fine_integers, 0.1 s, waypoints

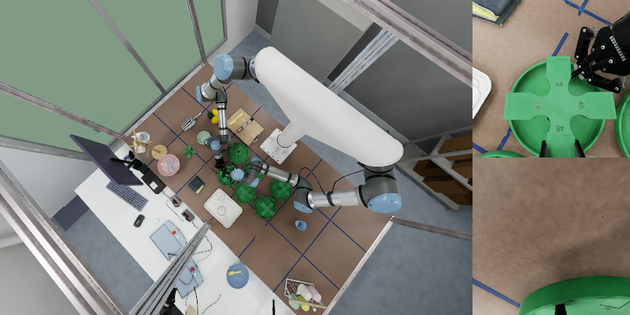R 537 -244 20, 36 50 -79, -82 58 0, 0. L 517 -131 142, 8 -14 -99, -87 -49 0, 33. Camera 554 -51 1503, -13 -12 -98, -67 74 0
53708,-24403,2049,-11564,22400,3988,25,51670,-13136,14242,26366,-15425,2153,3251

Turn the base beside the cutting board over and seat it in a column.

53624,-24479,1898,-11583,22376,3875,4,51230,-12449,12661,25677,-15005,3700,3
